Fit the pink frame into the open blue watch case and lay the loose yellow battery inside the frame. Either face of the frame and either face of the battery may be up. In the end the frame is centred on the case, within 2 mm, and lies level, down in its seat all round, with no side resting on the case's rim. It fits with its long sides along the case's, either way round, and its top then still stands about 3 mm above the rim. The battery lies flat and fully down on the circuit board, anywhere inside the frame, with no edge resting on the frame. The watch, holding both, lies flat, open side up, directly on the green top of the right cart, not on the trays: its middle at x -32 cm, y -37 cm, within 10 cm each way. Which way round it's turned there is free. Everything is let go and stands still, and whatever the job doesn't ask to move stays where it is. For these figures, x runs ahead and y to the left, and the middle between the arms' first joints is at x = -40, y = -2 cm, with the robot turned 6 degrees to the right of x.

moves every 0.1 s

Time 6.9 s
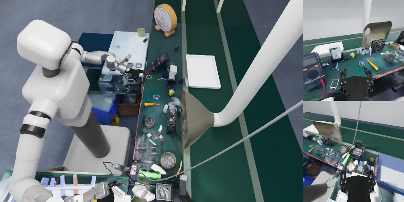C556 R473704274577559525531500405071e363709284 L491741463591526468466502406070e355705489

L506504502500506501488
L513507503501512502488
L524511509503518502492
L529513509503523502500
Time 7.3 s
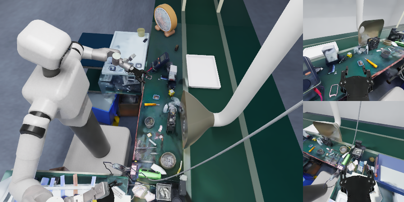C556 R473704274577559525531500405071e363709284 L496745463582529450448501415059e366705496

L531514512504524503500
L531513513505524504500
L528511514509523504500
L526509515512522504500
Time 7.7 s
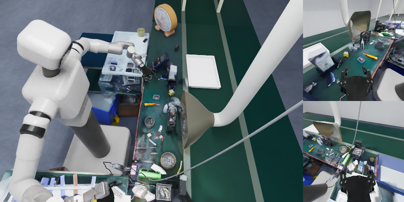C556 R473704274577559525531500405071e363709284 L505751467557540428421503438059e392702506

L521507514514521503500
L520504513515520503500
L517503512516519503500
L517500511516518502500
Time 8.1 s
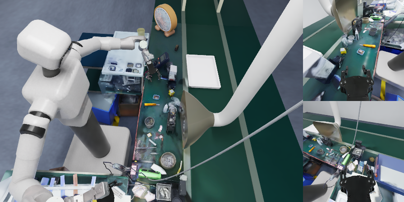C556 R473704274577559525531500405071e363709284 L510756472532560426406508466059e413699506

L514499510517517501500e543485494
L512499509517517501500e541473498
L508501512519518502500
L507502514520517503500
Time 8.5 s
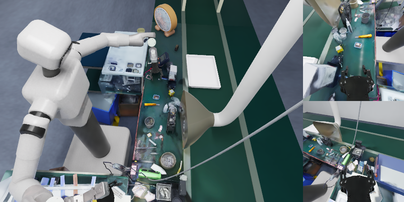C556 R473704274577559525531500405071e363709284 L513758475512577437401510493059e429690504

L505501515520517503500
L502501516519518502500
L498502517519519502500
L494504518518519503500
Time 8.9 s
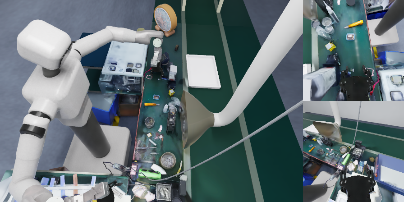C556 R473704274577559525531500405071e363709284 L512760481496591459402505521059e439678502

L482505520514516502500
L471506522510513501500
L468506519505509500500
L472506514501505500500
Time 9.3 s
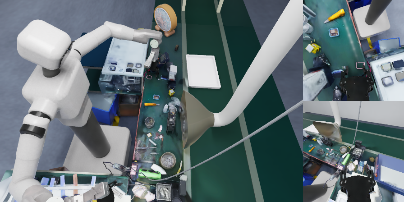C556 R473704274577559525531500405071e363709284 L502762489489595471407501537059e436673505

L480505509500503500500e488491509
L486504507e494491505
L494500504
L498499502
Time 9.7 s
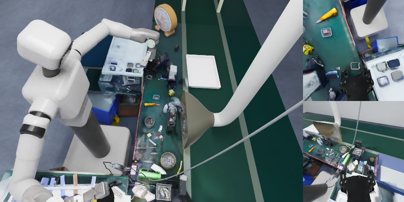C556 R473704274577559525531500405071e363709284 L497763491488595472408500539059e433671507

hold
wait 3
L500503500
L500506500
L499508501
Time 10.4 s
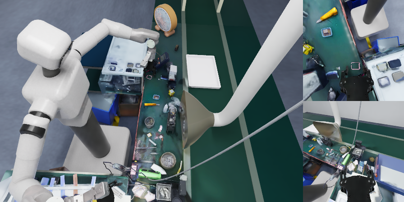C556 R473704274577559525531500405071e363709284 L498764491489595471408501539059e433671507

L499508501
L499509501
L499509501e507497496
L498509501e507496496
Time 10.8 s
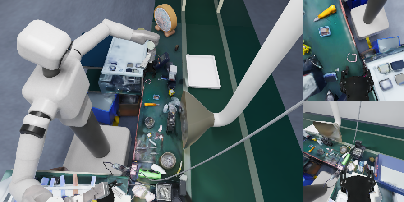C556 R473704274577559525531500405071e363709284 L497768491489595471408501539059e434671506

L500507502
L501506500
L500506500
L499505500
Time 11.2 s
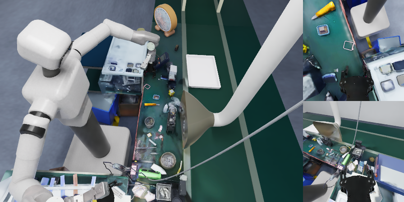C556 R473704274577559525531500405071e363709284 L498769491489595471408501539059e435671506

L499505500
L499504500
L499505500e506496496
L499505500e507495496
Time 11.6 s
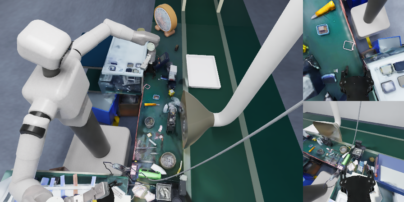C556 R473704274577559525531500405071e363709284 L498770491489595471408501539060e436670505

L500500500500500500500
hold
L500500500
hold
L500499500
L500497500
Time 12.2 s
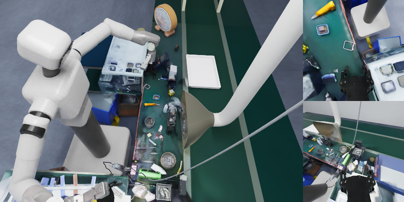C556 R473704274577559525531500405071e363709284 L498770491489595471408501539060e436669505

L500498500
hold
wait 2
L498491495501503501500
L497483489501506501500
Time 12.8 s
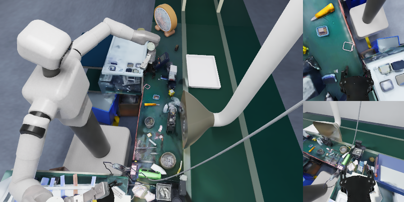C556 R473704274577559525531500405071e363709284 L497768490487595472409500541060e436668505

L498482473500510500500
L496485462500513500500
L495491458500513500500
L496496461500512499500
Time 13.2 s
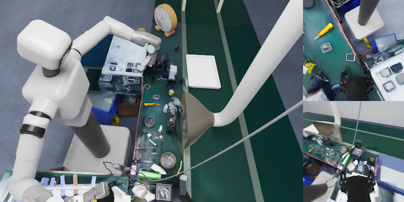C556 R473704274577559525531500405071e363709284 L495763477482595475416499555060e437666505

L496500470500509500500
L497501476500507500500
L499501485500504500500e508492495
L499501489500503499500e507491495
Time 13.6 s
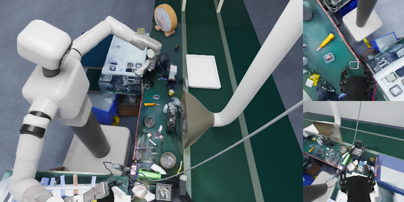C556 R473704274577559525531500405071e363709284 L494764468481595476421500561060e439665503

L500500497
L500500498
hold
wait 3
L501505500
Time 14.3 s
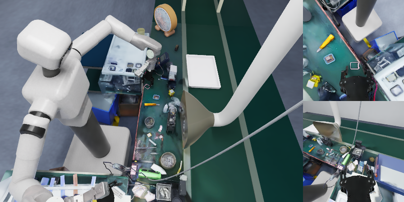C556 R473704274577559525531500405071e363709284 L494764467481595476422500562060e440664503

L500509500500501500500
L498510500
L498509500500502501500
L499507500
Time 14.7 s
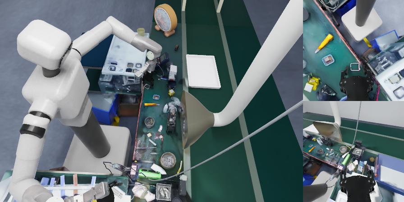C556 R473704274577559525531500405071e363709284 L494767467480595477423500564060e441664502

L499507501
L499508501e505497496
L499507501e505497496
L500503501
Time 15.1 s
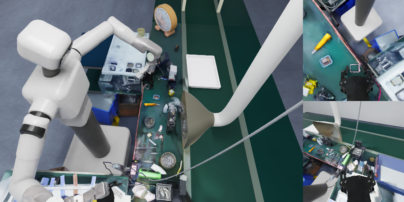C556 R473704274577559525531500405071e363709284 L493769467480595477423499564060e443664500

hold
hold
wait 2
L500501500500500500474
L500501500500500500474
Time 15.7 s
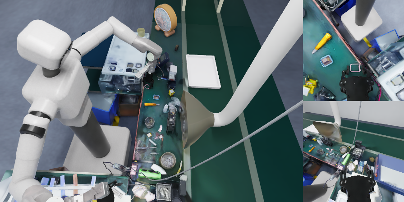C556 R473704274577559525531500405071e363709284 L494769467480595477423500564045e443664500

L499500500500500500482
L499500501
hold
hold
hold
L500500500500500500507
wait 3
L500495500
L500489500
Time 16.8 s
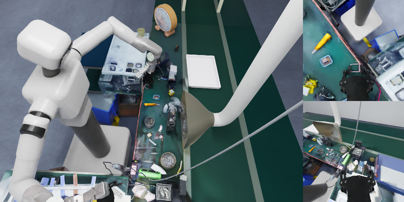C556 R473704274577559525531500405071e363709284 L493769467480595477423499564037e443664500

L507476492499493501500
L514467484497486501500
L525473473496482500500
L529484468496481501500
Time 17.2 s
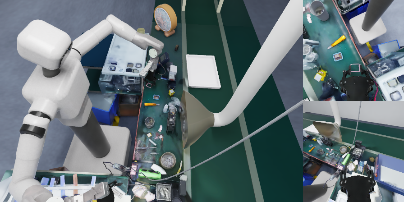C556 R473704274577559525531500405071e363709284 L499759460484594469411500547037e443661500

L529494466497483502500
L527500468498484503500
L520503475499488504500
L514504482500492505500
